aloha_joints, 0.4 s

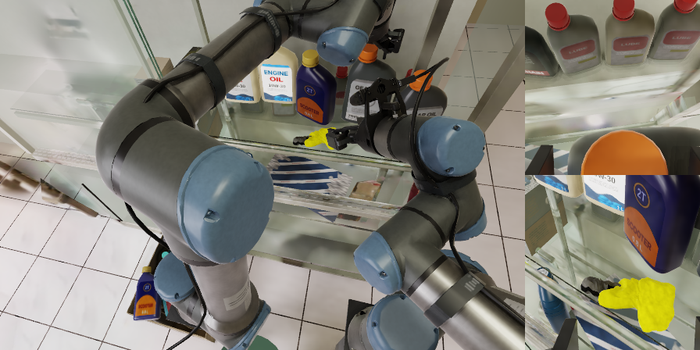R joints -39 -44 -140 -36 79 9, 363 -71 559, 62 46 -63, 59 -80 0, 67. L joints -109 -100 -85 -58 95 -11, 596 -98 589, 46 -7 -88, -14 -99 0, 77. Camera -131 -64 1102, 51 22 -83, 25 -96 -10
[-1.911, -1.737, -1.479, -1.013, 1.666, -0.191, 0.88, -0.675, -0.776, -2.448, -0.621, 1.374, 0.154, 0.77]

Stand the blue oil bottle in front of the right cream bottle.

[-1.931, -1.667, -1.475, -1.060, 1.700, -0.231, 0.87, -0.568, -1.063, -2.553, -0.144, 1.478, 0.052, 0.77]
